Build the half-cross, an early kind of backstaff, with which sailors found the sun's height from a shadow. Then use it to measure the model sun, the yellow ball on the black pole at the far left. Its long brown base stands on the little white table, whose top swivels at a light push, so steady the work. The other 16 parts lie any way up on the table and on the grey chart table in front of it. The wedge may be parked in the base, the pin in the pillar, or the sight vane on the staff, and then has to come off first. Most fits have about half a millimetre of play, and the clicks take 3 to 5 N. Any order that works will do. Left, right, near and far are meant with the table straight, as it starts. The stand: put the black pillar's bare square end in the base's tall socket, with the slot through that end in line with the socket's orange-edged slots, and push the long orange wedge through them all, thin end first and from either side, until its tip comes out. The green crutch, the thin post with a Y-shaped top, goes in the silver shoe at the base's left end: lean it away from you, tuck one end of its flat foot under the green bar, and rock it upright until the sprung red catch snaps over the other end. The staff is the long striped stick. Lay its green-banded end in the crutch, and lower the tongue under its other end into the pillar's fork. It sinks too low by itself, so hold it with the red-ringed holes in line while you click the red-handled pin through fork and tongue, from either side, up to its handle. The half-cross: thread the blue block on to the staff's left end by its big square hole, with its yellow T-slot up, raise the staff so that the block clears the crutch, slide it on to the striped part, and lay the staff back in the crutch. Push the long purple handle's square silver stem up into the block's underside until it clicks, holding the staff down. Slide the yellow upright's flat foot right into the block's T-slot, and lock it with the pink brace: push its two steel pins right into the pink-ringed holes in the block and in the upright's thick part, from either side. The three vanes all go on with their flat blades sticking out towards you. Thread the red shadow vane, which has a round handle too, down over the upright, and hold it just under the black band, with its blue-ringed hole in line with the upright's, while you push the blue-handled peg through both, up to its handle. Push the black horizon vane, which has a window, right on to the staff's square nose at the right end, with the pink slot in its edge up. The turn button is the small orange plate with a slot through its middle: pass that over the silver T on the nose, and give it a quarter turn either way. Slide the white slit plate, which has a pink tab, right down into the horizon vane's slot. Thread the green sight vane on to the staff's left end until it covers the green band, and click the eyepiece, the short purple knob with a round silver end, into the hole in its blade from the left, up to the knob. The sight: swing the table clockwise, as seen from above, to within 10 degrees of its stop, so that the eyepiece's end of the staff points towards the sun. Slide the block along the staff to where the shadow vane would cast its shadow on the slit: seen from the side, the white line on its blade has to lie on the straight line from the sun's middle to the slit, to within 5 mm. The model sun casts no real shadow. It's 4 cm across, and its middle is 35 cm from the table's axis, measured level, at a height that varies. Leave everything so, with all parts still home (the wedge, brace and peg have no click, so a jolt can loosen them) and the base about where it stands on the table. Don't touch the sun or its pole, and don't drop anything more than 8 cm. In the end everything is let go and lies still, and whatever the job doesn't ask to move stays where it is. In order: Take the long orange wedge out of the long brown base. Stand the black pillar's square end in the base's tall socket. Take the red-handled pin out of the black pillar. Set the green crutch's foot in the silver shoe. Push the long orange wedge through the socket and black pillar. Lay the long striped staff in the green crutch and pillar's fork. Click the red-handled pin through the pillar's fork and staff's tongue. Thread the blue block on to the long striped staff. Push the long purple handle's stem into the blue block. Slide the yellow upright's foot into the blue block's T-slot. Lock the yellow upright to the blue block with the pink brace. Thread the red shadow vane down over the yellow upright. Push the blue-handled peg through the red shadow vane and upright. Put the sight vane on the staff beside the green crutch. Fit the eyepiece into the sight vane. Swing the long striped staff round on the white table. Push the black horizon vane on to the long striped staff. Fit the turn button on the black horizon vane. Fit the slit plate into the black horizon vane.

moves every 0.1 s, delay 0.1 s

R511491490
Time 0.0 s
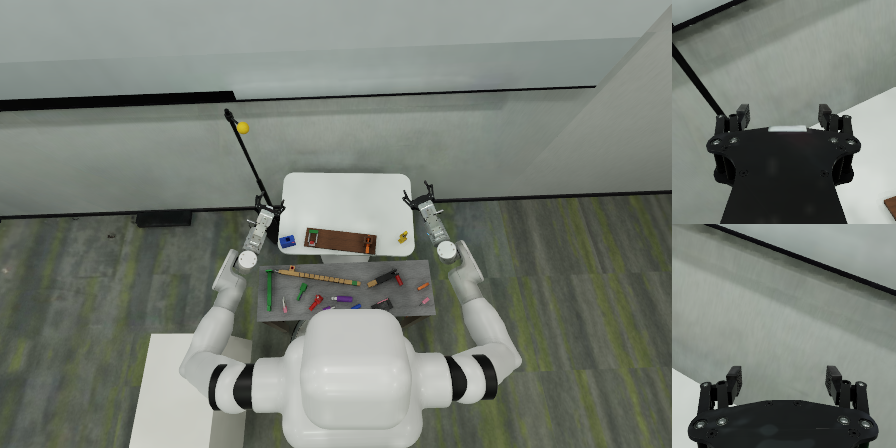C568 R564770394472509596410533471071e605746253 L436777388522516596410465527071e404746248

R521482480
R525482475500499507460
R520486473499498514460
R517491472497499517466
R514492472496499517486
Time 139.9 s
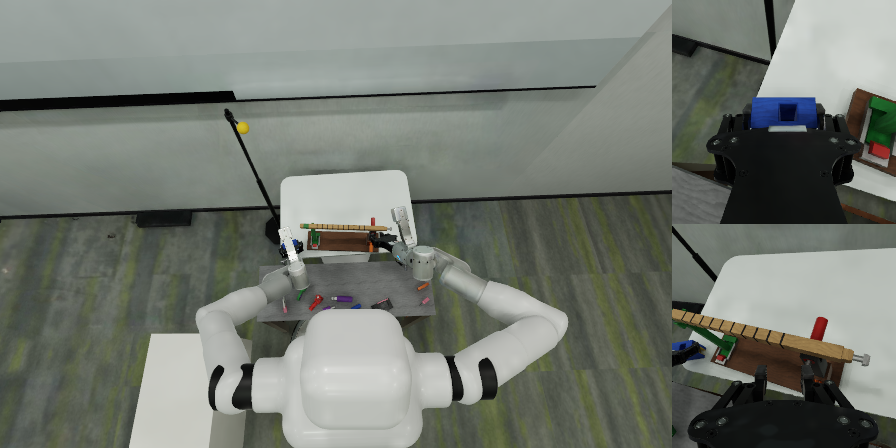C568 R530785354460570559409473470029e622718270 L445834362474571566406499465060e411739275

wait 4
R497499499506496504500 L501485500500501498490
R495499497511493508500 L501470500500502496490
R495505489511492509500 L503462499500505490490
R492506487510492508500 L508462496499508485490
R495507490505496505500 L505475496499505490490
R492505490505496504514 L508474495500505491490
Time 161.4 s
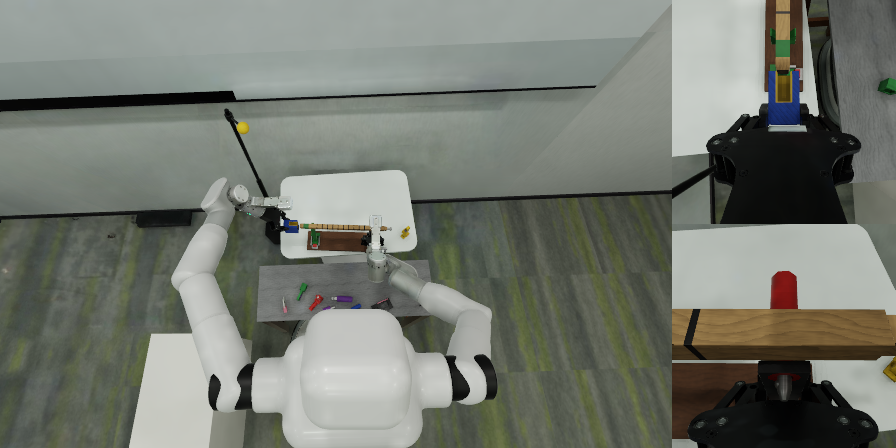C568 R529823368503571570400501504024e589747278 L447797370551586499504499600030e410705299

L504499500
L504500500
L504500500
L505500499
L505500499
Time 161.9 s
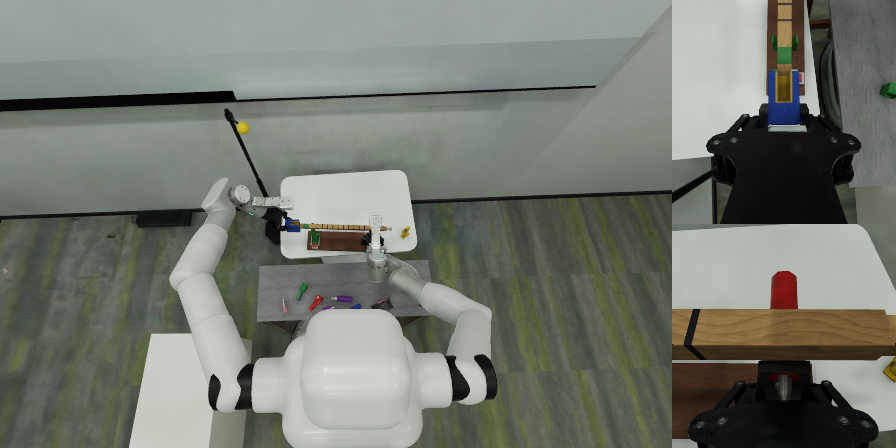C568 R529823368503571570400501504024e589747278 L449797370551586500504498600030e410704299

L504500500
L503501500
L505501500
L507501499e504495503
L507500499e504495504
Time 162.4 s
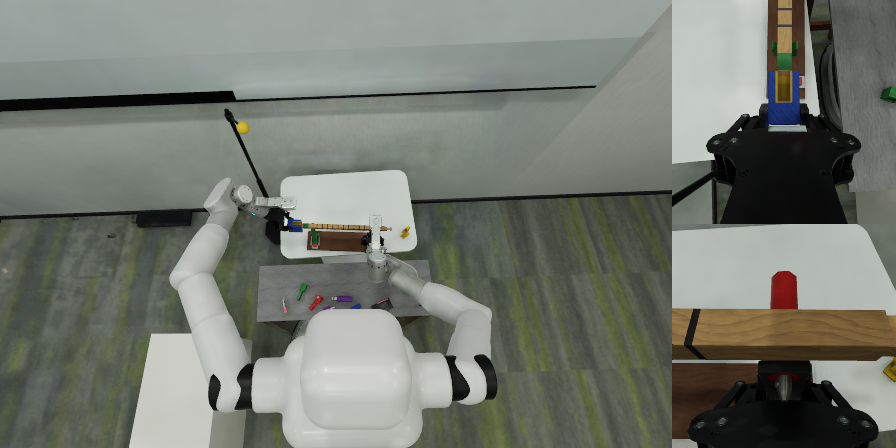C568 R529823368503571570400501504024e589747278 L452797370552586500503498600030e410704299

L505501499
L507500500
L508500499
L507500500
L507500499
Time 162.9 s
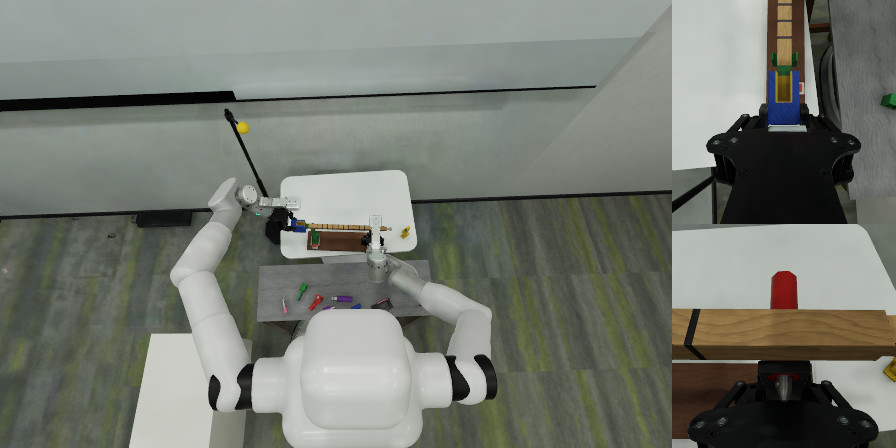C568 R529823368503571570400501504024e589747278 L454797370551586500503498600030e411703300

L507500499
L507500499
L506500500
L505500500
hold
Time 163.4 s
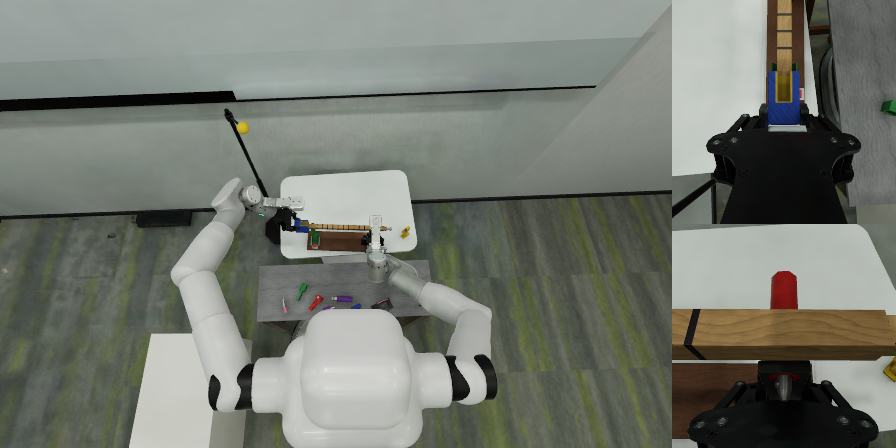C568 R529823368503571570400501504024e589747278 L457797370551586500503498600030e411702300

hold
hold
L501494500500500503506
L502488500500500505500
L504481501501501506500
L504480500501501507500
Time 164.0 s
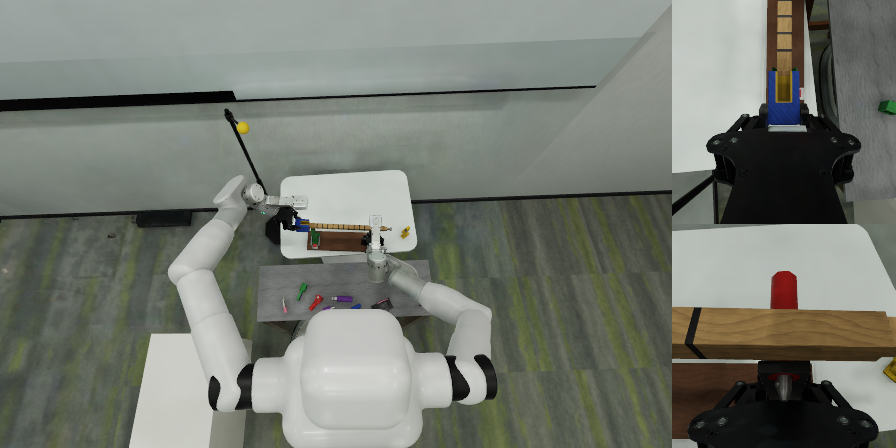C568 R529823368503571570400501504024e589747278 L458793370546589500503499600030e411698301

L506478499501500508500
L506478499501500508500
L508479499500501508500
L508481500500501508500
L516490499500501504500
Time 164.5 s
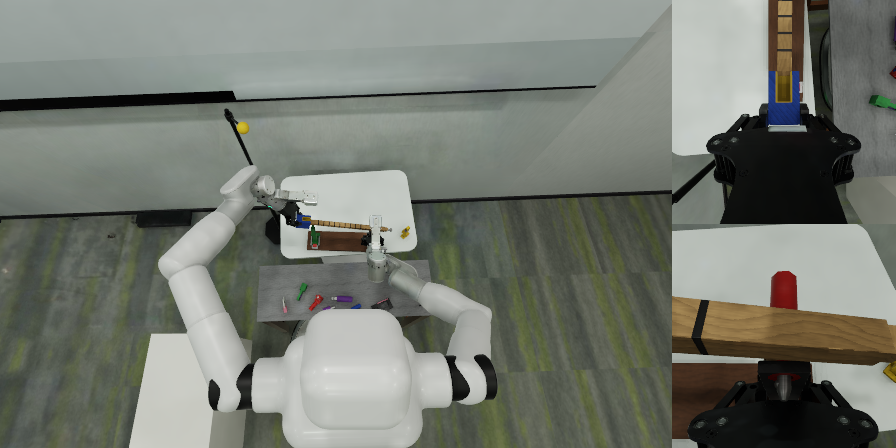C568 R529823368503571570400501504024e589747278 L461783370532595500503498600030e411689302

L520500498
L522506497
L524506497
L523505498
L522505499
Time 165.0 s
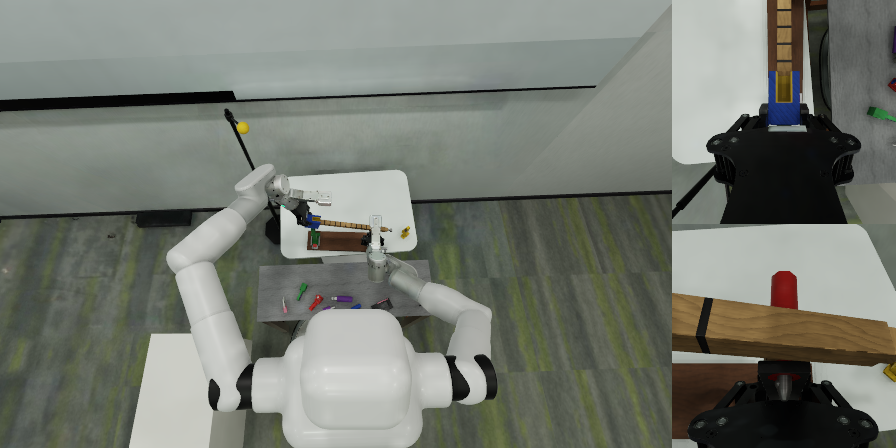C568 R529823368503571570400501504024e589747278 L472784369531595500504498600030e416688304

L522505499
L522505499
L522505499
L522506499
L522506498
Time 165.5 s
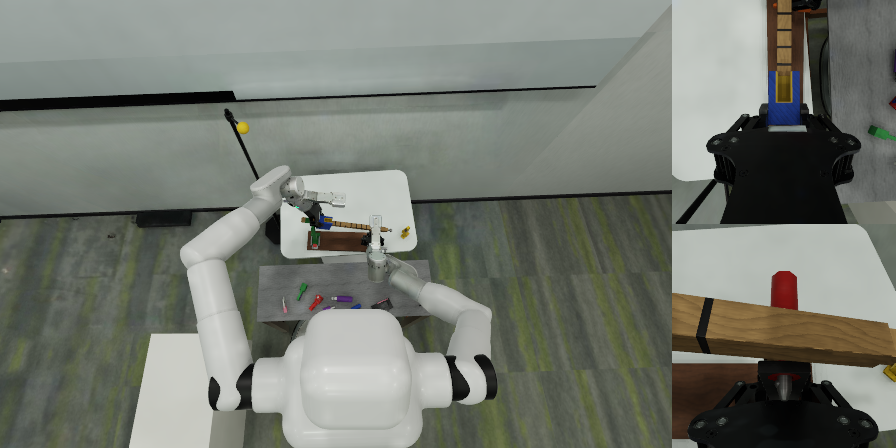C568 R529823368503571570400501504024e589747278 L482786369531595500504498600030e422691306

L522506498
L522506499500500498500
L522506499e510511502
L521506498
L524505498
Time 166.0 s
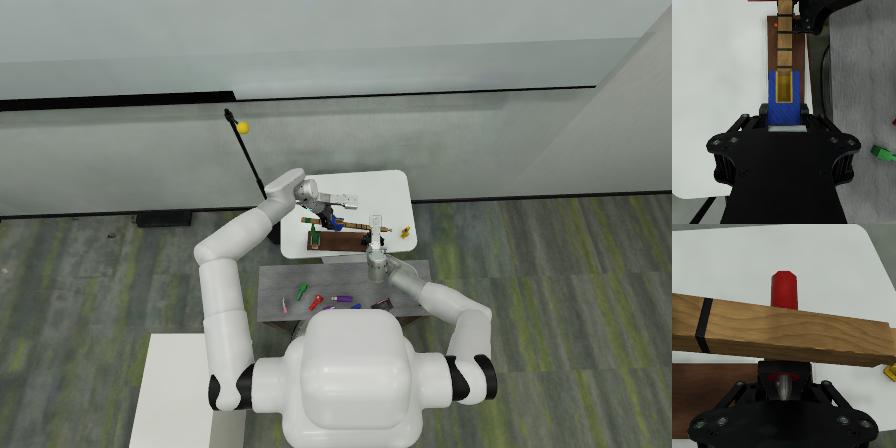C568 R529823368503571570400501504024e589747278 L493789368532595501504498600030e428694308

L521506499500500497500
L517507499500500496500
L512507499499500496500
L509504499
L506504499499499497500
